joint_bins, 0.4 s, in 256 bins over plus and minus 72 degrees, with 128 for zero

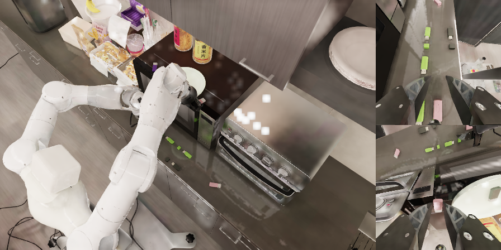R joints 44 -90 -50 -46 26 -45 64, 613 -70 338, 46 -8 -89, 21 98 2, 19. L joints -2 -51 15 -80 -48 27 -53, 481 58 40, 2 -50 -87, -100 -4 0, 32. Camera 123 -486 1242, 37 35 -86, 69 -72 0

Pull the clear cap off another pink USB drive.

136 146 143 100 111 115 121 0 128 128 128 128 128 128 128 109
